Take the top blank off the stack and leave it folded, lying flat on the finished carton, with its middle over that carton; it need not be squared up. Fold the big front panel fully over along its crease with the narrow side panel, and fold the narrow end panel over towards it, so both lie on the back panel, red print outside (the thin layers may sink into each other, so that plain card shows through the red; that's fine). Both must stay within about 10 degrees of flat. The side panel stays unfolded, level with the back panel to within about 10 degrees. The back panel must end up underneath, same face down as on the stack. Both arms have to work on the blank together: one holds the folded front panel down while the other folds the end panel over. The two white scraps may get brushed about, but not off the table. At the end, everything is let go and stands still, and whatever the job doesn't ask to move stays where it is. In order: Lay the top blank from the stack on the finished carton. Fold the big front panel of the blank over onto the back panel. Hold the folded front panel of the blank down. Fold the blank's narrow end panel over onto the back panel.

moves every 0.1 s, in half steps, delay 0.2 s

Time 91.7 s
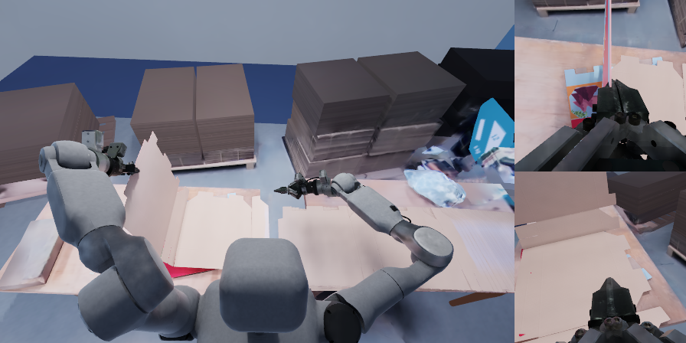C551 R517724401408538513514500599000e631673314 L397669383504582558600495499002e450600270

R426506494499498504500 L494546497
R426504494 L490542496499500504499e458504477
R428506496500498503500 L483542497e446506474
R425504496501496504500 L487534499500502503499
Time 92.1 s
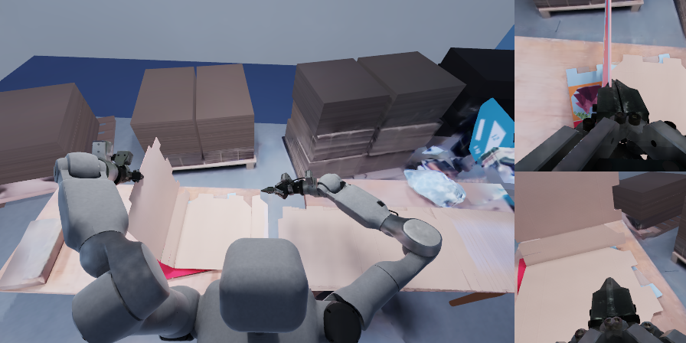C551 R503724401407535513514501599000e627673321 L395678383501582557600499500002e447600268

R426504494 L483534500
R428504498500498503500 L484542499499500504499e466506491
R428504498 L487552496499500504499e459506487
R429506497500498503500 L499550496500502503499
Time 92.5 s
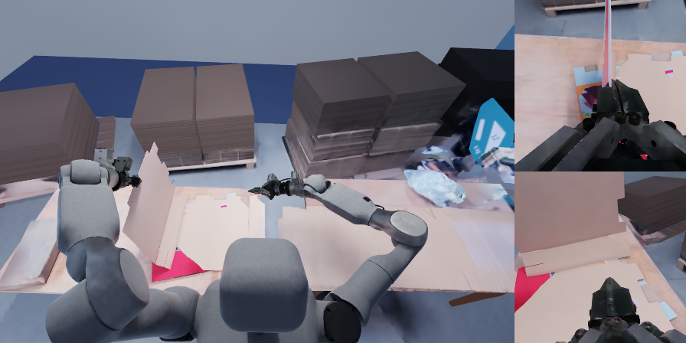C551 R488724401406533512513500599000e620674329 L391685383498582558600503500002e440601266

R428504498500498506500 L508550497500502503499
R426504500 L514554494497502503499
R428504498500498503500 L517556494497502503499e470506490
R428502498 L530544496497500506499e473508482
